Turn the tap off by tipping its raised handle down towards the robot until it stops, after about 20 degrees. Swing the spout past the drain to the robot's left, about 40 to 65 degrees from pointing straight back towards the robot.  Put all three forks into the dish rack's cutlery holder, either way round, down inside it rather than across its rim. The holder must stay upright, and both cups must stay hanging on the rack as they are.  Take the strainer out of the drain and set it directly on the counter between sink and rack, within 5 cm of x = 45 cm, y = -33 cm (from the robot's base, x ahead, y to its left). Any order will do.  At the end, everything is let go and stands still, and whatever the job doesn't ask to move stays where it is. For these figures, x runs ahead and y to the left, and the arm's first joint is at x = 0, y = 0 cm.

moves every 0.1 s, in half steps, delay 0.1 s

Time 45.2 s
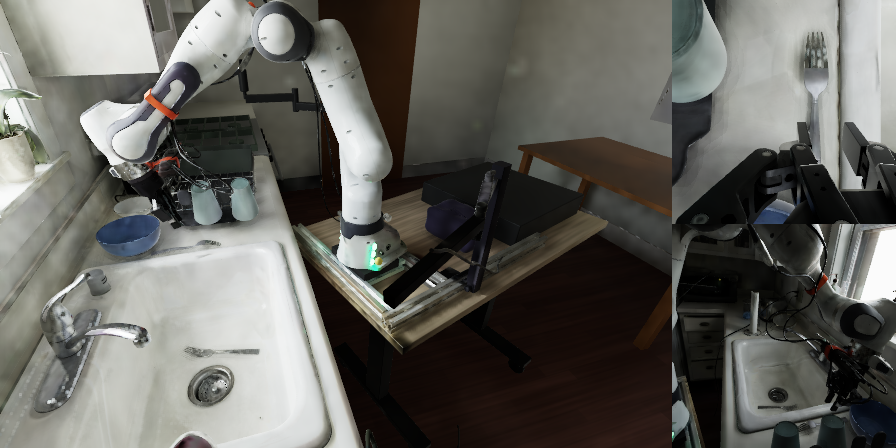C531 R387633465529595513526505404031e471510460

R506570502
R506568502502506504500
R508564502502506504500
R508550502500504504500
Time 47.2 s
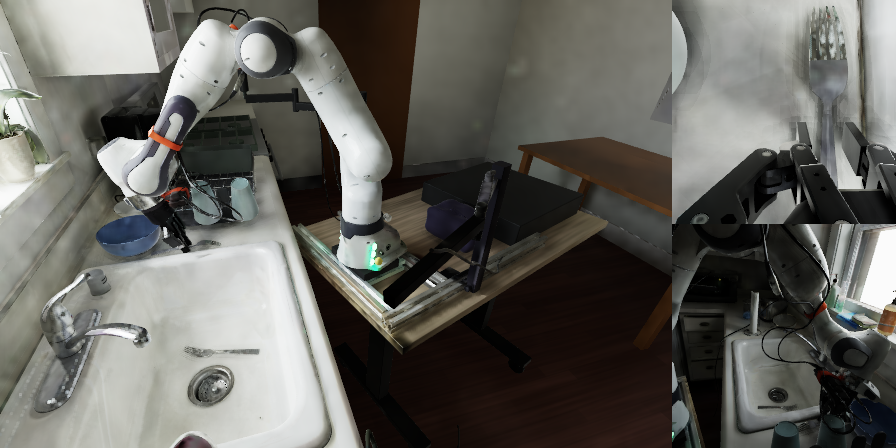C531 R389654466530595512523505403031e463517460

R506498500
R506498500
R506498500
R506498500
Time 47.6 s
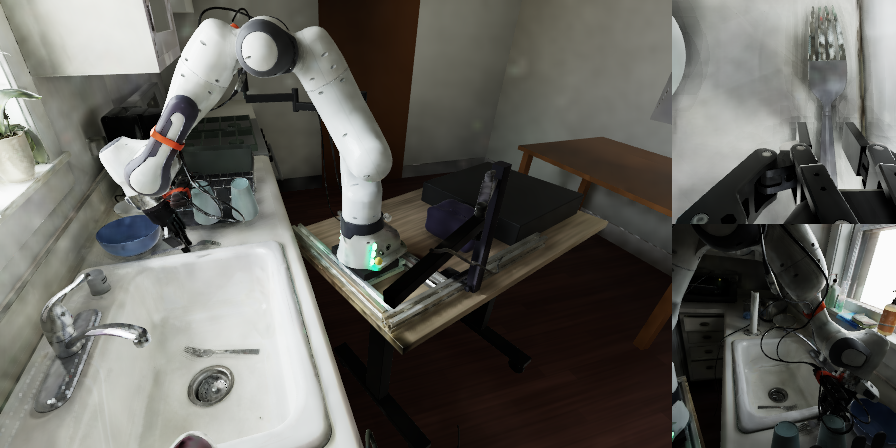C531 R389654466529595511523505403031e463516460

R504498500
hold
R500498500502500500470
R500498500502500500470
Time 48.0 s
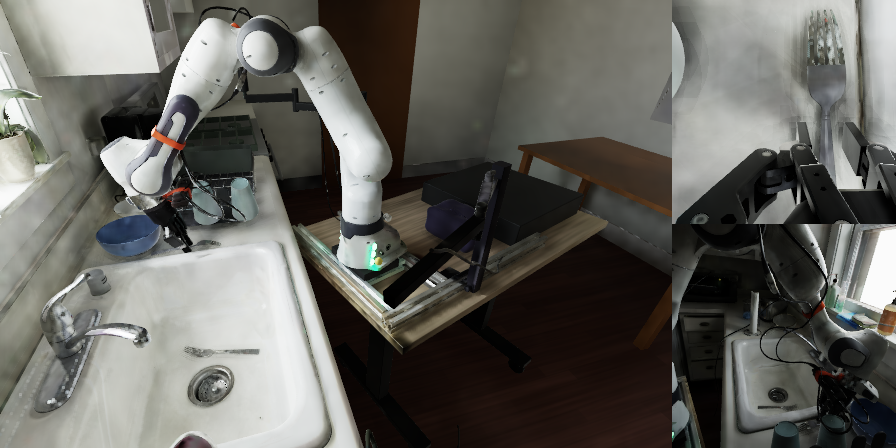C531 R389654466529595511523505403027e464516460

R498498502502500500474
R498500504502500500484
R498498504502498500491
R498498504502498500491
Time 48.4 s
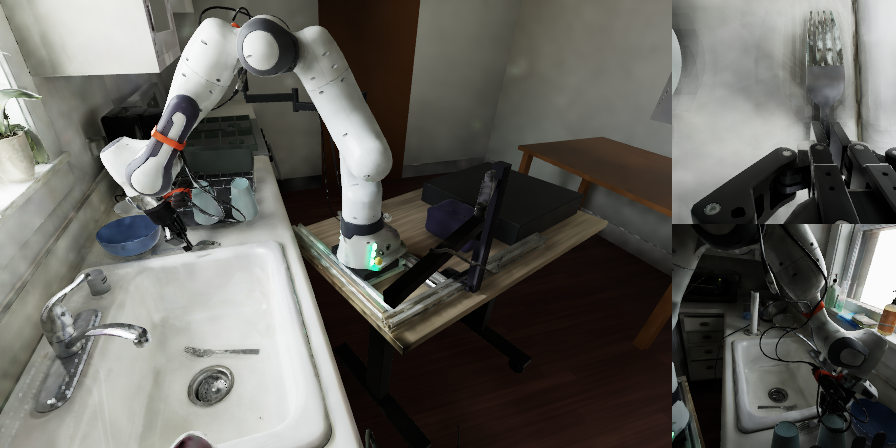C531 R390654465529595511523505403010e464516460

R498498504502498500491
R498498504
R498500504
R498500504
R498500502
R512486500
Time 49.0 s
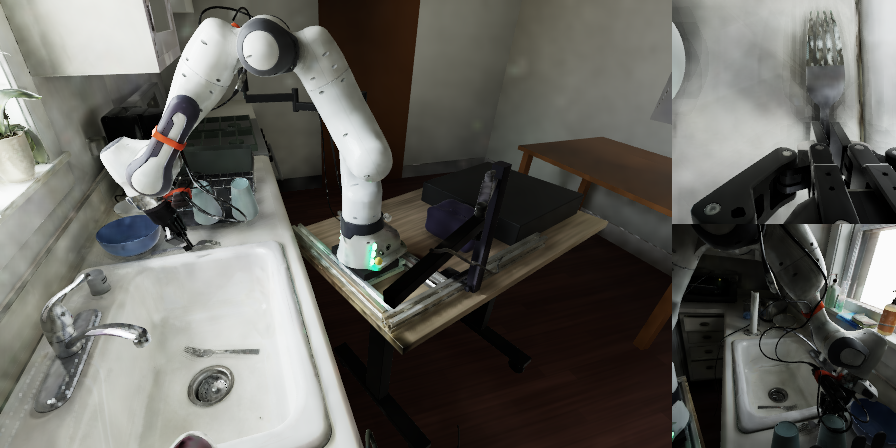C531 R390654466529595512523506403010e464516459

R526474497
R540456495
R548438495
R546404495
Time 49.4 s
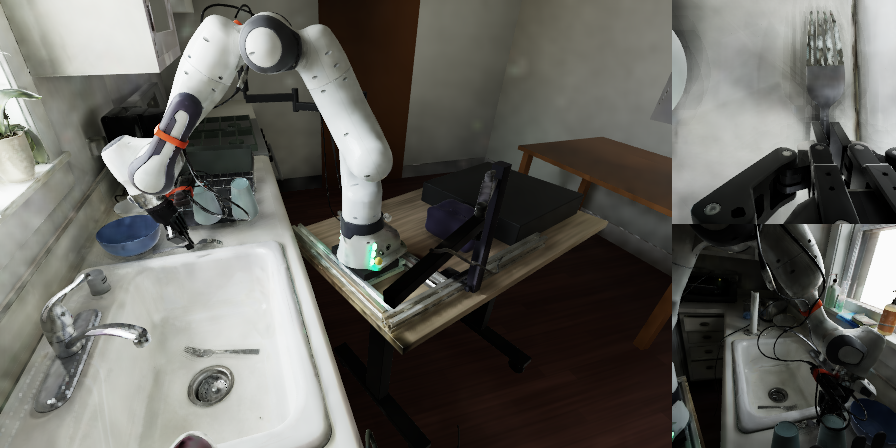C531 R392651466528595513524506403010e468513460

R544374495
R538350497
R534338497
R526382497
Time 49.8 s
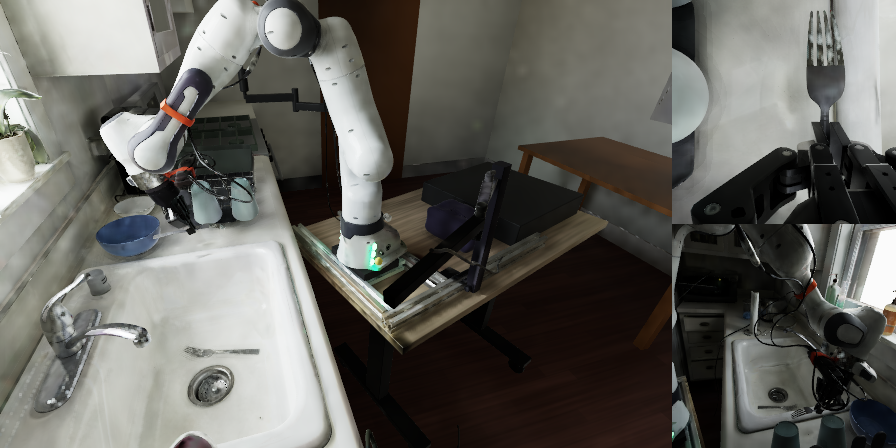C531 R396632465529595513524506403010e477506461

R522432499
R516476500
R514500502
R510504500
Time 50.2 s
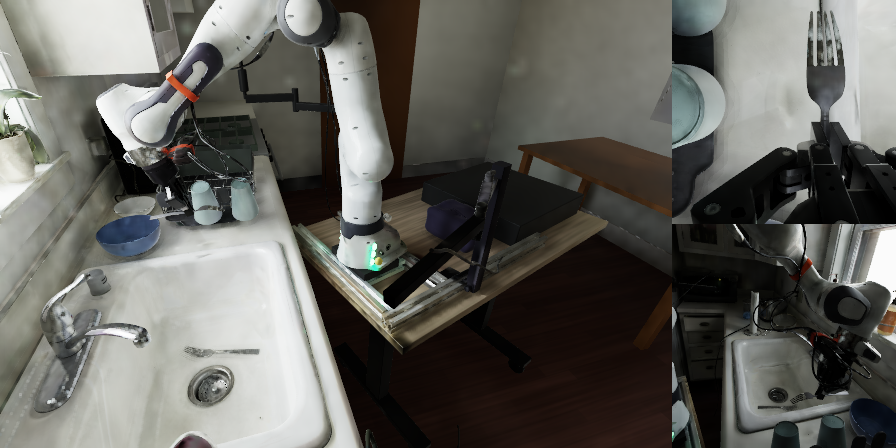C531 R398624465528595512523506403010e485502462

R506502500
hold
hold
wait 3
R496498500
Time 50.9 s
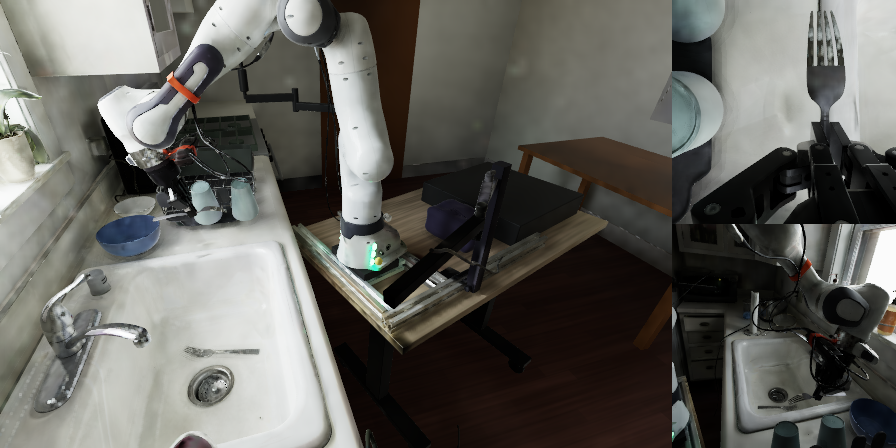C531 R399624465529595512523506403010e486501462

R489460520508506508491
R481422541517512518491
R478388565525518529491
R478370579529520535491
R483374593531522537491
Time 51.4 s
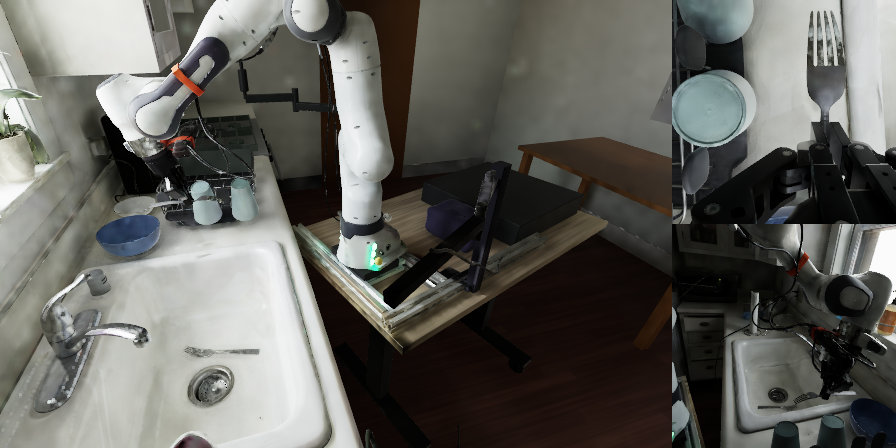C531 R394612474519596522515520403010e491499463

R489390598531522539491
R497420596529520535491
R497446590525516531491
R494464582521514529491
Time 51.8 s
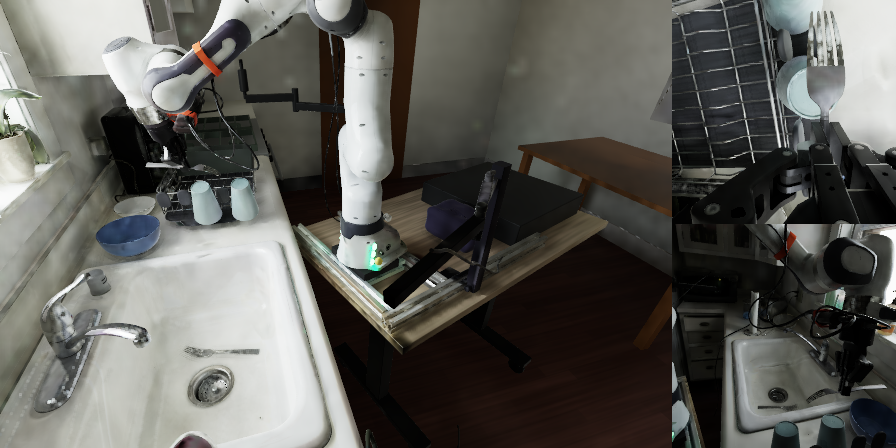C531 R392596490506592538500538407010e501496466

R492478582519512527491
R491484586519512527491
R489486588519512527491
R494494562513508522491
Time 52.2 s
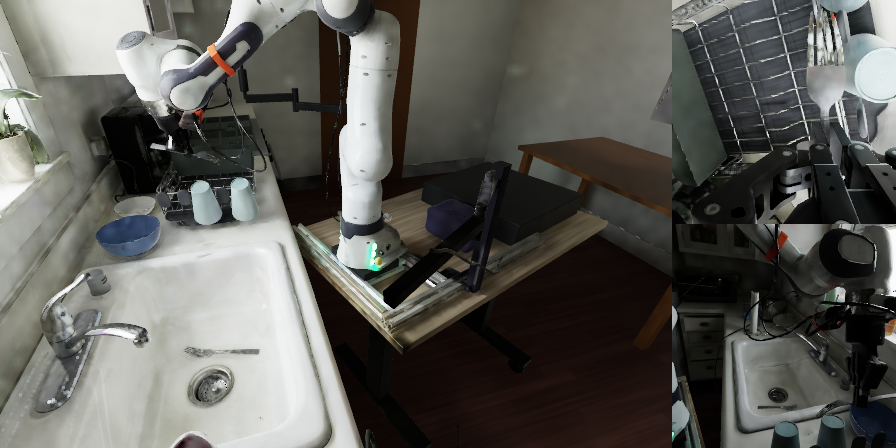C531 R390591504498587549488548413010e505496467

R494498562513506522491
R492502568513508522491
R490504580515508524491
R494506566511506520491
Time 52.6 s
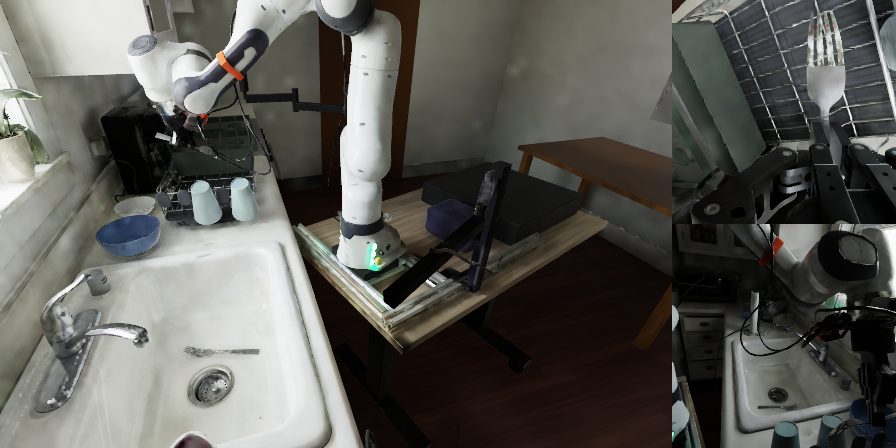C531 R388590515493582557478554419010e505495468

R494508568513506520491
R490510572515506522491
R486512582515508524491
R488516566511506518491
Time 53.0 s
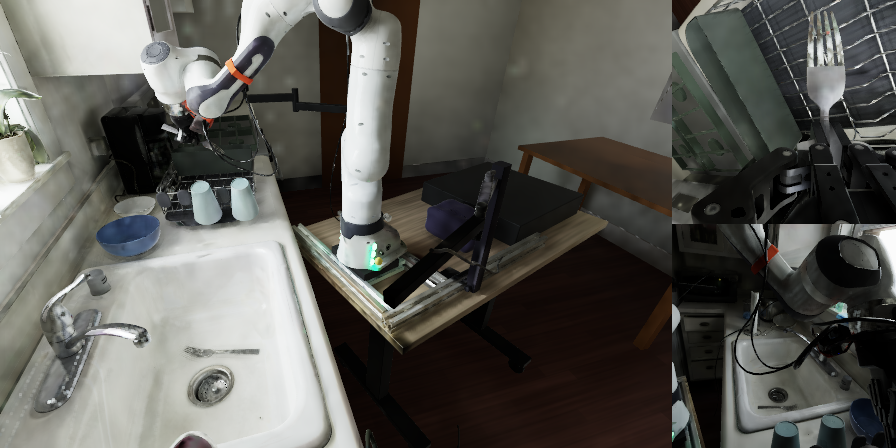C531 R388589527488575565468559425010e505496470

R486518570511506518491
R482518575513506520491
R480518585515508522491
R482520569510506516491
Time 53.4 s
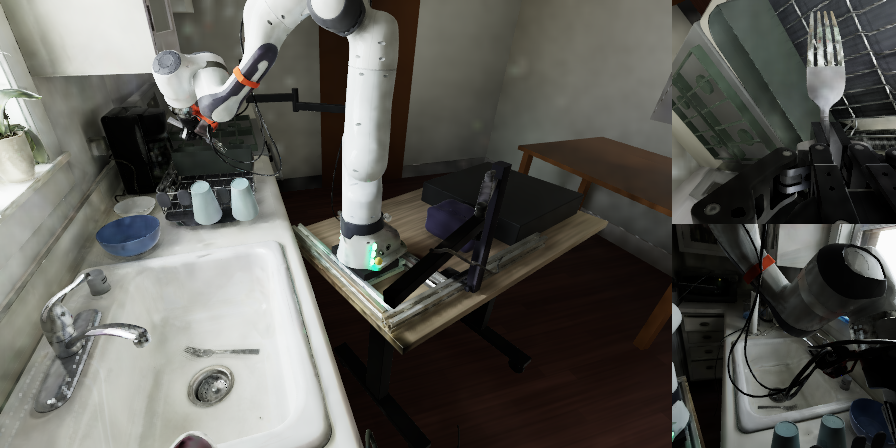C531 R387589540484568571459561432010e503496471

R480518571512506516491
R474514577515506518491
R471512589517508522491
R472514575513506518491
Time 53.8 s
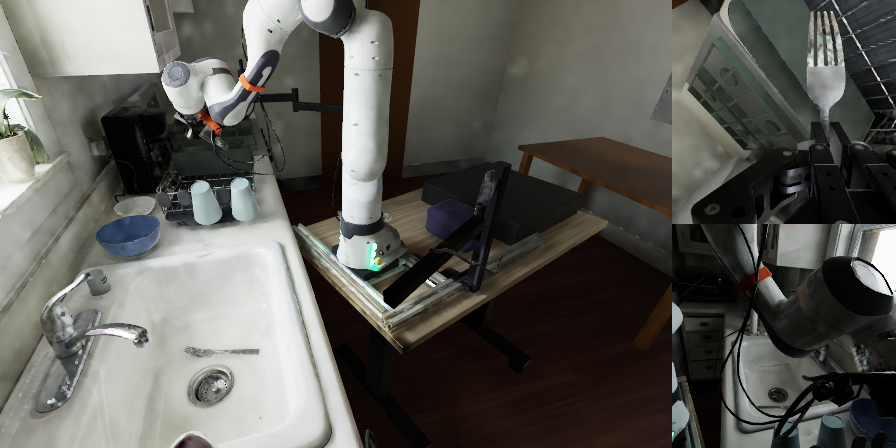C531 R387589551482560578450563440010e499497473

R470516577513506518491
R468516581513506518491
R469516591515506520491
R470518577510504516491
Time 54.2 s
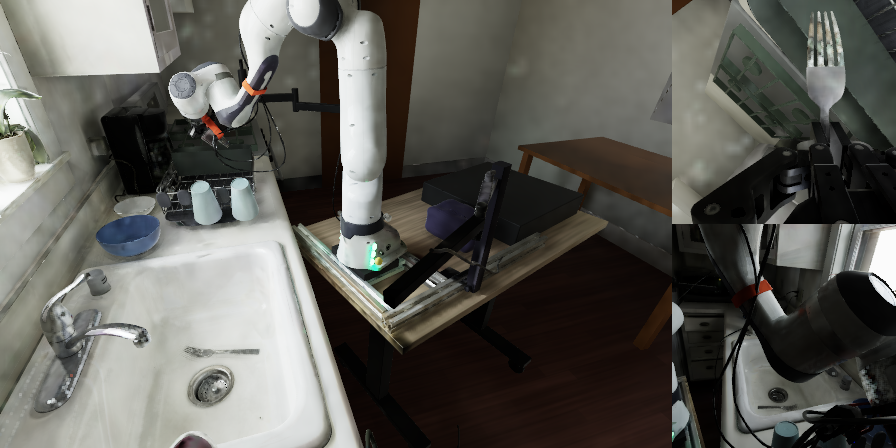C531 R385589563481551584441563449010e494499474

R470520579510506516491
R468518583513506518491
R467518593515508520491
R470520577512504516491
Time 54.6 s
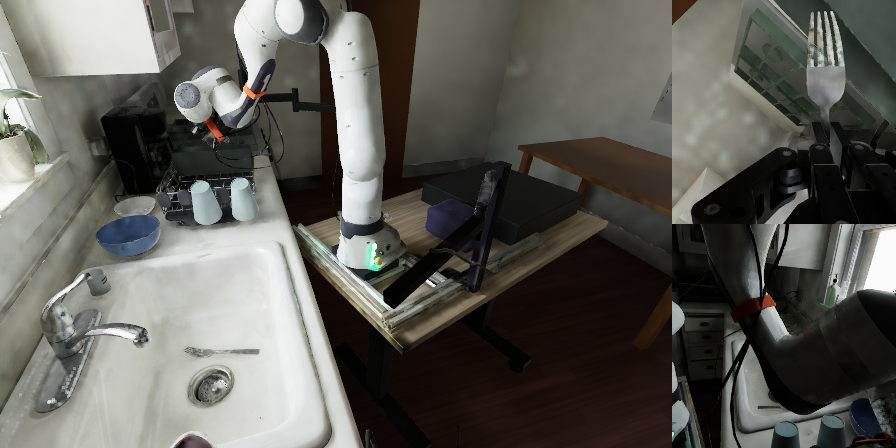C531 R384589575482542589433561457010e487502476

R466530579510506516491
R462538581511508520491
R460540579511508520491
R452560563495508518491
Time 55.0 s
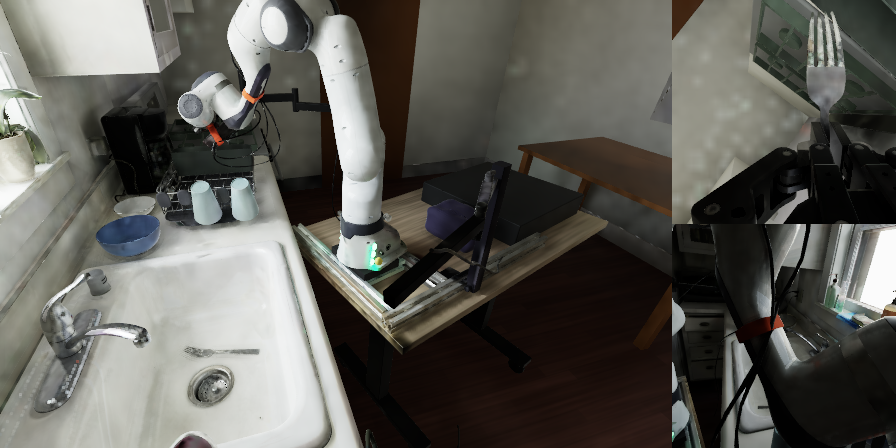C531 R381590586482534592425556465010e479506479

R443578546478508515491
R437592526466506515491
R434596514462506513491
R448576508472502507491
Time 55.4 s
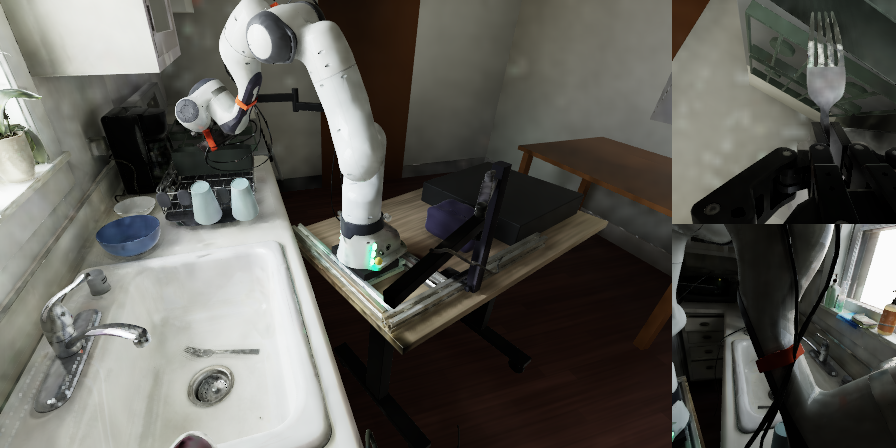C531 R375599591484542589418545464010e472512482

R452570505474500505491
R456566503476500505491
R460564503476500505491
R464558505478498503491
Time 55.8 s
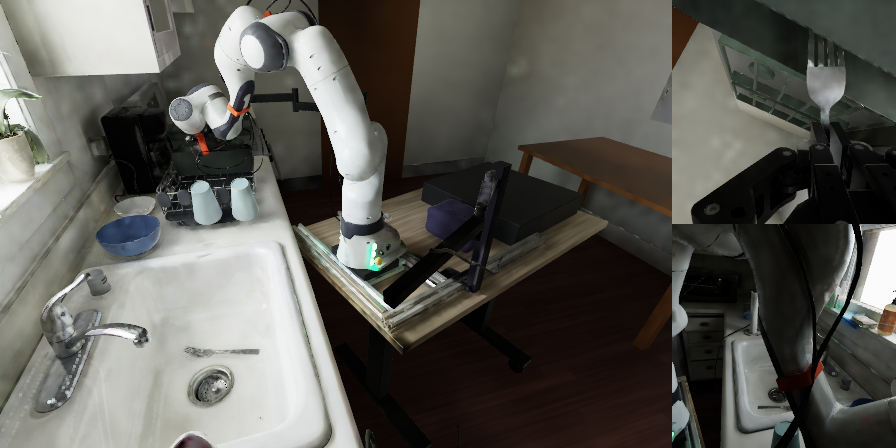C531 R370606591484550585415538463010e467516485

R468552505480498503491
R472546505482498503491
R474542503484498502491
R474540501484496500491
